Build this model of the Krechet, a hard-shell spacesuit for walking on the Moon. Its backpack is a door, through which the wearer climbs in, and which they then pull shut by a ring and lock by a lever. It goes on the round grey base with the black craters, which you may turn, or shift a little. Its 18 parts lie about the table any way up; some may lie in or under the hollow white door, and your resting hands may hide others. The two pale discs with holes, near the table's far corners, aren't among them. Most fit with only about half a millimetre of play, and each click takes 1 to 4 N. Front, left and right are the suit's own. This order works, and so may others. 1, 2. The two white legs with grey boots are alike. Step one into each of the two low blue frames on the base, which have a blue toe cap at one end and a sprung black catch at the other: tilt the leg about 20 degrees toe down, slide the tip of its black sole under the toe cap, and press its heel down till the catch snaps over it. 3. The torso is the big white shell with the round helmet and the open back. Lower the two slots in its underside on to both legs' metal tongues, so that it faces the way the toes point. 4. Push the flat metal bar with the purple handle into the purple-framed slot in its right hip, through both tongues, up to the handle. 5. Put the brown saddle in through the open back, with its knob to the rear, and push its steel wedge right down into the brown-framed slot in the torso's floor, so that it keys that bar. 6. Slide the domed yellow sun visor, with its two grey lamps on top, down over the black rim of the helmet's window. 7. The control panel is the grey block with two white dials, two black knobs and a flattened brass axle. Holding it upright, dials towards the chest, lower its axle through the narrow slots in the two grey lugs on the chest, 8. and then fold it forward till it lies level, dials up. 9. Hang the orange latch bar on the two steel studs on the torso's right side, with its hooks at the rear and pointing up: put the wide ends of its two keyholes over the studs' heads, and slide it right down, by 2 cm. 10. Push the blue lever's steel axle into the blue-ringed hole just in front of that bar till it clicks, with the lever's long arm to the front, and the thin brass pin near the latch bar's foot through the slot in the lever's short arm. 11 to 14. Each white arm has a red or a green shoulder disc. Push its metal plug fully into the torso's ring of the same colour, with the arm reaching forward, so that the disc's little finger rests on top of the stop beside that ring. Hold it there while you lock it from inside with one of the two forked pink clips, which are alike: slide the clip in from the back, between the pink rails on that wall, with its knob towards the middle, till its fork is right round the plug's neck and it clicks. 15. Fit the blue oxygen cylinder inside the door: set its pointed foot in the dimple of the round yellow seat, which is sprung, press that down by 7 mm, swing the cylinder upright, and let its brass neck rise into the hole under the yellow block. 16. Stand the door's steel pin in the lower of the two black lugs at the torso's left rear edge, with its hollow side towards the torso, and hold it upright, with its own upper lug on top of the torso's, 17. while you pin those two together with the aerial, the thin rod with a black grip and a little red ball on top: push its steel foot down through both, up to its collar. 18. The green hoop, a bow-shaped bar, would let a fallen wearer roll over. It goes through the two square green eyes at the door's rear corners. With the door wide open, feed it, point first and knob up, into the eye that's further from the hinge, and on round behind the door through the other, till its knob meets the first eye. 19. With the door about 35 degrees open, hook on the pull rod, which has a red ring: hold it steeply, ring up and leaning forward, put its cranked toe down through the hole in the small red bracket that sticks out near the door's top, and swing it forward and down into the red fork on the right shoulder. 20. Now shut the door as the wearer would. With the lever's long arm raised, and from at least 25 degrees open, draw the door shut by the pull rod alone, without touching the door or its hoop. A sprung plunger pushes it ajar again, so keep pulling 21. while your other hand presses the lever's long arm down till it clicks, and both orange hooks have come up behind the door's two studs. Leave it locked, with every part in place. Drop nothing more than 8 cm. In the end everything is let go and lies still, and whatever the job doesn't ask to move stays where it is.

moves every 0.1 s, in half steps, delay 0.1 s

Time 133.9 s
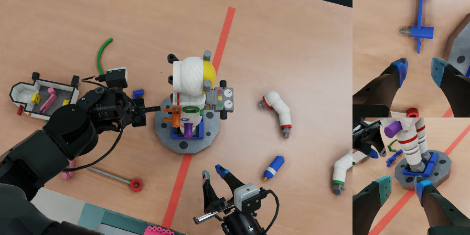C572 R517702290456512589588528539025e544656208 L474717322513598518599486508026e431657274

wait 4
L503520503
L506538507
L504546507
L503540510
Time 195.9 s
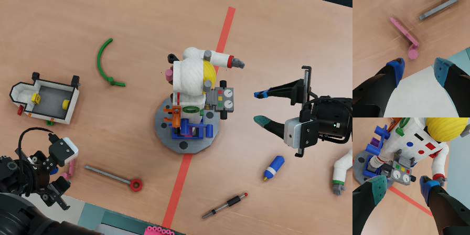C572 R535667311414540530495434575038e571631245 L435717288520596517568499427034e398630252

L483502505502500506500
L485502505502500506500
L487500504502500506500
L492500502
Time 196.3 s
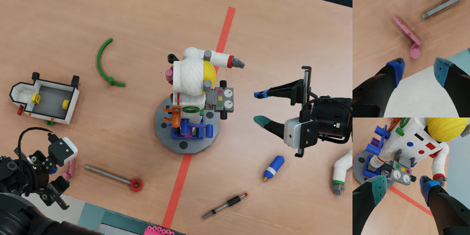C572 R535667311414541530495434575038e571631245 L434717288519597518568500427034e398630252

L494500500
L496500501
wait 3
L501518504499500504500
L502538508500500508500
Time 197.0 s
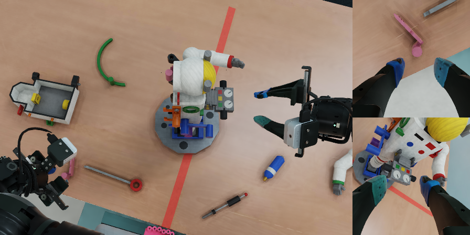C572 R535667311414540530495434575038e571631245 L432718288515597518568503427034e399632252

L511544509
L515540508
L510528507
L509520504
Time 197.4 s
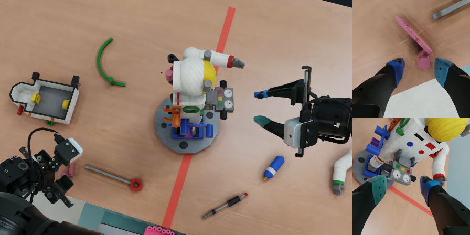C572 R536667311414540530495434575038e571631245 L433726290513597519568505427034e402638251

L509510502501500498466
L508504500501500498466
L508500500499500498480
L508502498499500498489
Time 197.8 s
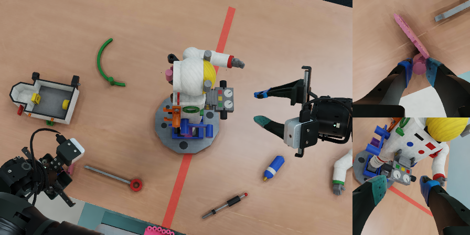C572 R536667311414540530495434575038e571631245 L433727290513597519568505427013e403640251

L508500500499500498489
L508500498499500498489
L506500498
L504502499
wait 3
